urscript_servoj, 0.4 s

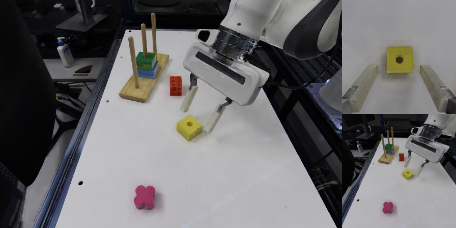R joints -32 21 32 -153 -26 191 30, 482 104 44, 33 25 -91, 62 -78 1, 76. Camera 563 449 416, -2 -69 -72, -100 1 3
servoj([-0.5669, 0.3713, 0.5666, -2.6639, -0.4476, 3.3419, 0.5181])
rq_move(4)

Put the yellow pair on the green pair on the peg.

servoj([-0.4505, 0.4715, 0.4661, -2.5974, -0.4149, 3.3830, 0.4732])
rq_move(1)
